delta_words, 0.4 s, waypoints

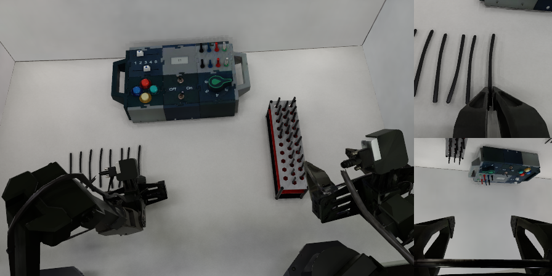R 188 545 218, -30 57 77, -95 -6 -32, 71. L -202 907 315, -12 68 72, 99 0 17, 3. Camera 931, -2 90 43, 100 2 0

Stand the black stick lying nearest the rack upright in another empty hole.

R right 0 tipaway 0 L right 34 up 54 away 12 tipnear 5 ccw 5 tipright 21 close 3
